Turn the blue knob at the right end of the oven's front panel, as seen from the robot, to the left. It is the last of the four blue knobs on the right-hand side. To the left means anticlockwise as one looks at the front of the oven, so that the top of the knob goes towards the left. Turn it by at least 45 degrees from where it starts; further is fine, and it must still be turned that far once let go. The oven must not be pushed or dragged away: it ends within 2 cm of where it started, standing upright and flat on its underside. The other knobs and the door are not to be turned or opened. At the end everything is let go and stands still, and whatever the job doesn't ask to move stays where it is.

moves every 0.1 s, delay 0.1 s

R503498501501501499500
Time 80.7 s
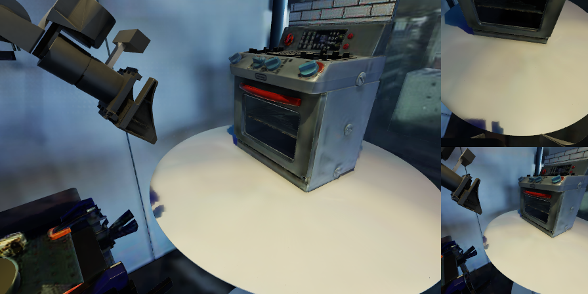C527 R460549357557568545562499422073

R507496503502502498500
R516491507505505495500
R524487511507508493500
R536481516511512490500
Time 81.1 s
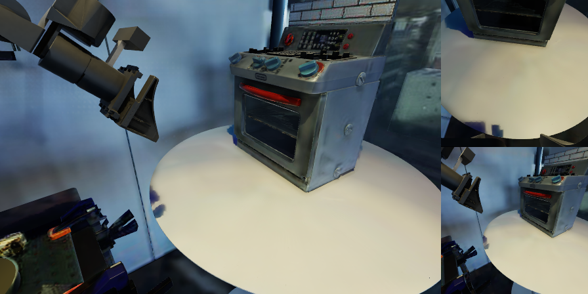C527 R462548358560566546562499421073

R545478519513516488500
R555475522516519485500
R561472523518521483500
R567468525521524481500
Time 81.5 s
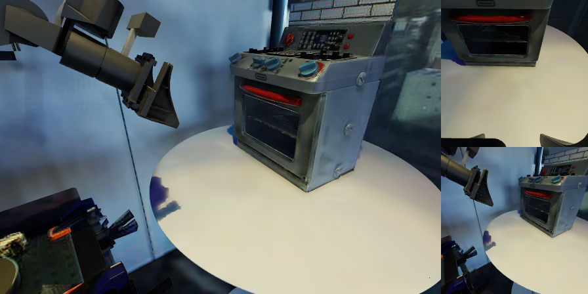C527 R474542363573553544551502414073

R571465526522525479500
R573463526524526477500
R573462525524526477500
R570463522524526477500
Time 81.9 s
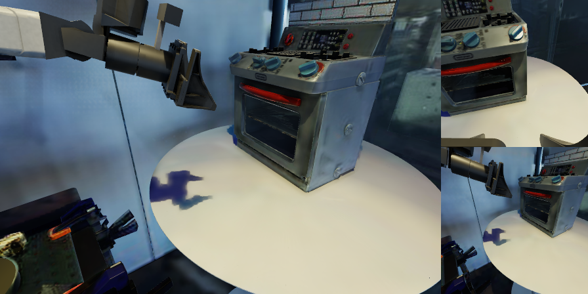C527 R495535372589530533531510406073

R568464520524525477500
R560468516523523479500
R555472513521521481500
R545478509518518484500
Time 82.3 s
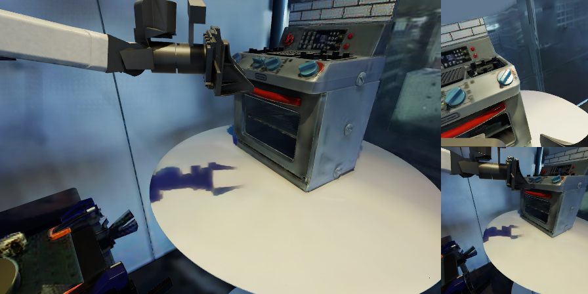C527 R516527379599505515513525404073

R537482508515516486500
R526490505511512490500
R518495504509509493500
R510501502505506497500
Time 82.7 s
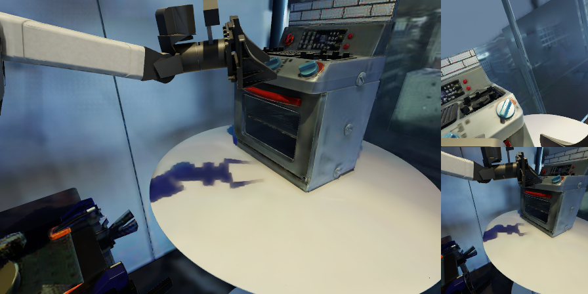C527 R528520382599490500504536407073

R506504501503503499500
R503507502
R503510503
R503511503
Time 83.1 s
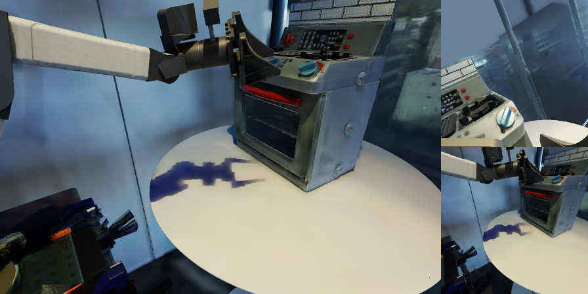C527 R529518381599487497502539408073

R503511504
R503511503
R502510503
R501506502
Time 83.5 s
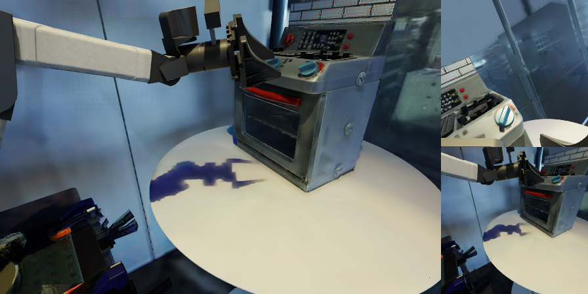C527 R530520381599488496501540408073

hold
hold
hold
hold
R504498501500500500463
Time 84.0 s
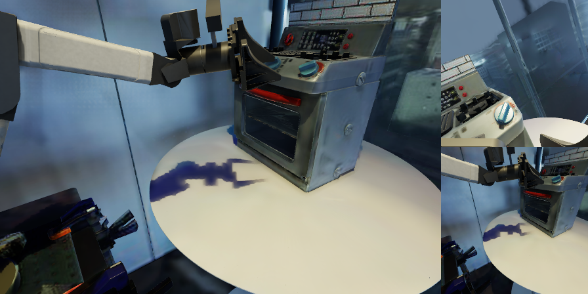C527 R530521382599488496501540408073

R508497501500500499463
R517494503499500498476
R524495504498499498500
R531497506497498498509
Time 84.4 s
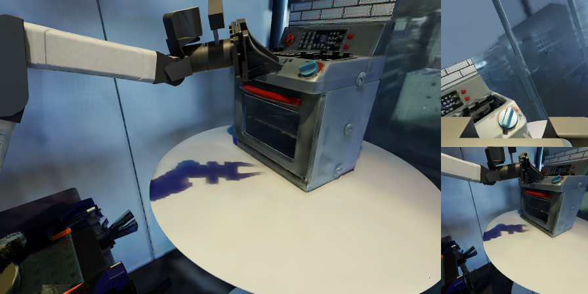C527 R532518384599485496502542409032

R535501504495498498500
R535506501494498499500
R533511502493498500500
R526513503493498500500
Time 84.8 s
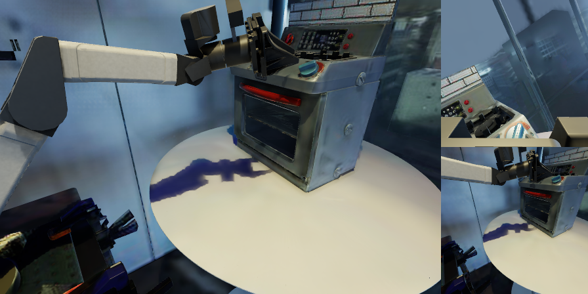C527 R542516386598480496505543410034

R521513504493498500500
R515513502493498501500
R511510500494498501500
R508507496495499502500
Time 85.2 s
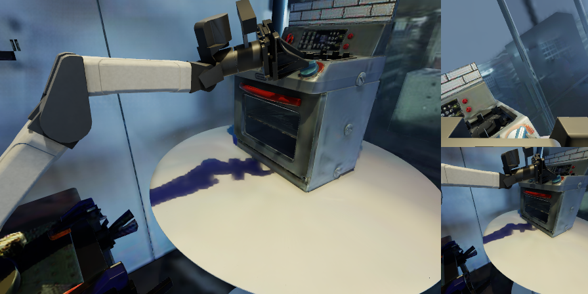C527 R547518389598478498508541409034

R506504495496500502500
R506504495496500502500
R506506495496500502500
R506509496495500502500
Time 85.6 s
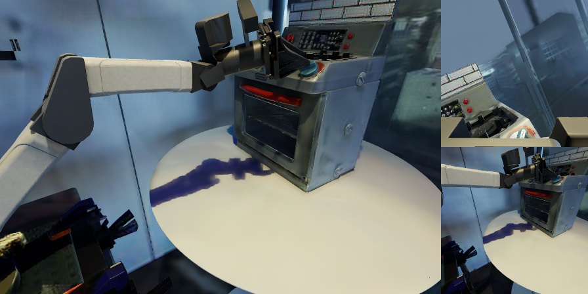C527 R548517389597477499508540409034

R505509496496500502500
R504507498497500502500
R501504500
hold
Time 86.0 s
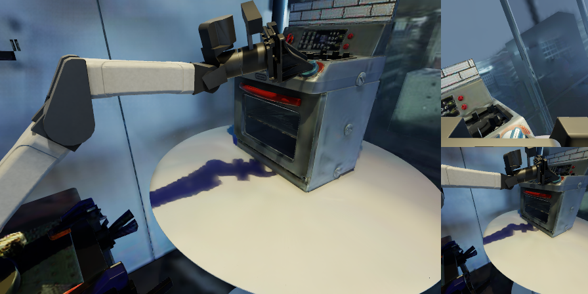C527 R549520387598479499507537408034

R499498501
R499498500
R499497501
R499498500
R499497500
R499498500
R499498500
R499498500
R499498500
R499498500500500499467
